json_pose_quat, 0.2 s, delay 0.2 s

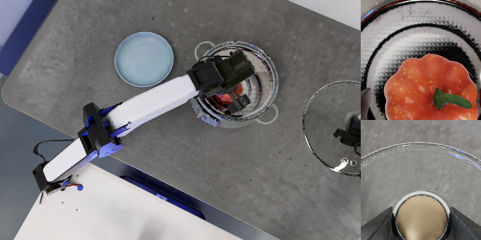R 466 -360 241, 75 8 -66, 10 -99 0, 45. L 473 -53 91, 37 -24 -90, -55 -84 -1, 88. Camera 205 -20 796, 16 8 -98, 43 -90 0
{"right": {"position": [0.466, -0.360, 0.241], "rotation": [0.022, -0.910, -0.046, -0.411], "gripper": 0.045}, "left": {"position": [0.473, -0.053, 0.091], "rotation": [0.062, 0.933, -0.278, 0.219], "gripper": 0.088}}

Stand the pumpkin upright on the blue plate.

{"right": {"gripper": 0.000}, "left": {"position": [0.475, -0.054, 0.081], "rotation": [0.060, 0.933, -0.279, 0.217], "gripper": 0.048}}
